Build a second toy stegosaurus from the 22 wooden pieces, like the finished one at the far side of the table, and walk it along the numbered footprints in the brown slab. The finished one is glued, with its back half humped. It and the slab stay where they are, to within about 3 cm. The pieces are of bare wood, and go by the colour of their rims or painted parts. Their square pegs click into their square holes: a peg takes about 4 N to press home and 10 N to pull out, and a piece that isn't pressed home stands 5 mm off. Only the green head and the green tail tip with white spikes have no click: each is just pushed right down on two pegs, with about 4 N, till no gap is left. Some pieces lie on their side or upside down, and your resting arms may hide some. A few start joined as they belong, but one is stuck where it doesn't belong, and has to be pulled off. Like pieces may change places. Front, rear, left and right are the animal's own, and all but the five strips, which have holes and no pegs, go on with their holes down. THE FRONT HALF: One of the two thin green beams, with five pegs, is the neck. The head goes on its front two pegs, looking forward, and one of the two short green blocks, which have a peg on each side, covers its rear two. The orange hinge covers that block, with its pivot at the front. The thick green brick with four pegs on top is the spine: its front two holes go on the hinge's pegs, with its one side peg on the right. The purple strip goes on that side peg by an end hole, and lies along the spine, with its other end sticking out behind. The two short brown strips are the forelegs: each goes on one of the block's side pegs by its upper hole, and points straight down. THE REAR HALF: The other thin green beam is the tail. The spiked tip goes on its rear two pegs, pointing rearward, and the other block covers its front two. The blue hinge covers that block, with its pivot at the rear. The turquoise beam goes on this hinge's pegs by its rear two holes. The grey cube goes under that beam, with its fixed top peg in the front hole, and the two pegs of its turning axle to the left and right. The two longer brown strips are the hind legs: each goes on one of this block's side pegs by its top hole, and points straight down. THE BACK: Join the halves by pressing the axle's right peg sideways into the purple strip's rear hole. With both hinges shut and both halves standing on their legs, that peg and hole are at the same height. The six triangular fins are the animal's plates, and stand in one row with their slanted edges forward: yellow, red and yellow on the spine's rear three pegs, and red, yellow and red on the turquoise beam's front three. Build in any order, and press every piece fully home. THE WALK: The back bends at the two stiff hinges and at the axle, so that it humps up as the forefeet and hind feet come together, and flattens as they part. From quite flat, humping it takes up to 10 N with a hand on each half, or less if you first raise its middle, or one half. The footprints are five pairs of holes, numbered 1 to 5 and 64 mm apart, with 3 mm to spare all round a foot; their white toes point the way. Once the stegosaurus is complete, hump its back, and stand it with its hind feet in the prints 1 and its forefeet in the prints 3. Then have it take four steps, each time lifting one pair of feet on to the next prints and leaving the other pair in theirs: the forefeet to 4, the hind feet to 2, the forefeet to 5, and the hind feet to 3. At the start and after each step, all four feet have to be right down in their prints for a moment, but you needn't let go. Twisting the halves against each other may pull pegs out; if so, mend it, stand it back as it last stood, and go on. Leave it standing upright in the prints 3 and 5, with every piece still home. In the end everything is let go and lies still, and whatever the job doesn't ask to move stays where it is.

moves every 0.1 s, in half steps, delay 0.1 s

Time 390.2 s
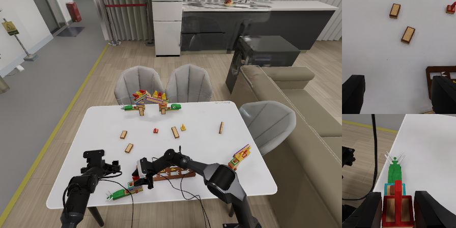C546 R453694322418550472467500594031 L424669331493574567600501509069

hold
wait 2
R502504500
R502506500
R502508500
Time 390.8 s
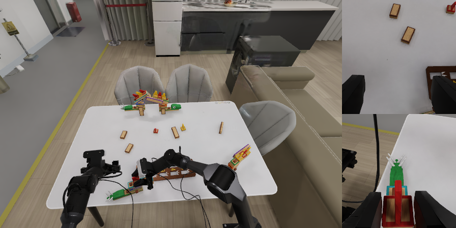C546 R453694321418550471467501595031 L424669331493574567600501509069

R502508500
R502506500
R500506502
R500504502
